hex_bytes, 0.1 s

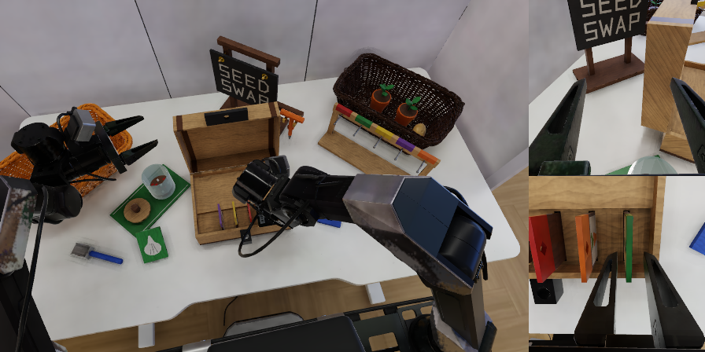R 34 673 266, -5 94 35, 99 -1 17, 23. L -250 567 399, 83 6 55, 55 0 -83, 70. Camera 757, 0 89 46, 100 0 0

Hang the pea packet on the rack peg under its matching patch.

800800800800800800C5B800800800800800800475
